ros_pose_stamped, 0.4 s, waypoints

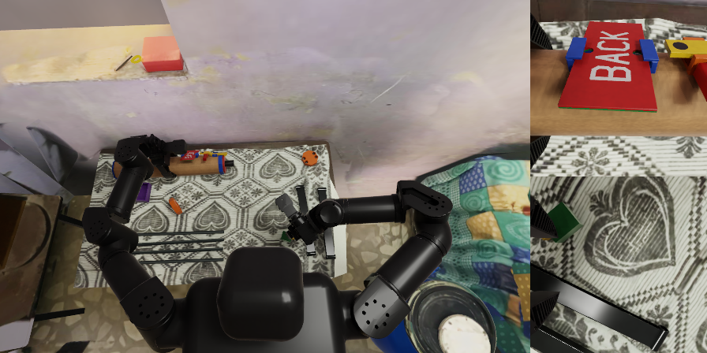R 265 -140 73, 17 -3 -98, 53 -84 11, 56. L 553 358 33, 0 -16 -99, -100 -2 0, 78. Camera 72 -13 1153, 35 -1 -94, -4 -100 -1
right_pose: {position: {x: 0.2653, y: -0.1402, z: 0.0728}, orientation: {x: 0.957, y: 0.278, z: 0.081, w: 0.037}}
right_gripper: {position: 0.0558}
left_pose: {position: {x: 0.5530, y: 0.3584, z: 0.0332}, orientation: {x: 0.711, y: -0.699, z: 0.056, w: 0.055}}
left_gripper: {position: 0.0779}

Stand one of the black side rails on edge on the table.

right_pose: {position: {x: 0.2701, y: -0.1688, z: 0.0684}, orientation: {x: 0.976, y: 0.121, z: 0.178, w: 0.005}}
right_gripper: {position: 0.0562}
left_pose: {position: {x: 0.5529, y: 0.3579, z: 0.0331}, orientation: {x: 0.709, y: -0.701, z: 0.056, w: 0.055}}
left_gripper: {position: 0.0616}
